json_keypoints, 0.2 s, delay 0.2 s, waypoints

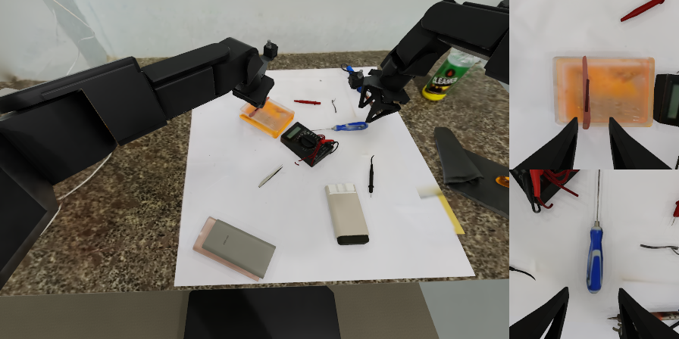R 651 -272 69, -3 20 -98, 100 10 -1, 52. L 678 20 82, 29 -22 -93, -60 -80 0, 31. Base. Camera 219 26 516, 50 0 -87, 0 -100 0
{"right": {"points": [655.1, -296.1, 186.8, 615.8, -275.2, 69.8, 687.1, -268.4, 69.0]}, "left": {"points": [643.2, 46.2, 193.9, 662.2, -0.7, 82.2, 693.0, 40.0, 82.0]}, "base": [0.0, 0.0, 0.000]}

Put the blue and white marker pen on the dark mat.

{"right": {"points": [659.1, -296.1, 192.8, 619.4, -275.3, 75.8, 691.5, -268.3, 75.0]}, "left": {"points": [643.2, 50.1, 197.9, 661.8, 2.8, 86.2, 693.3, 44.4, 86.0]}, "base": [0.0, 0.0, 0.001]}
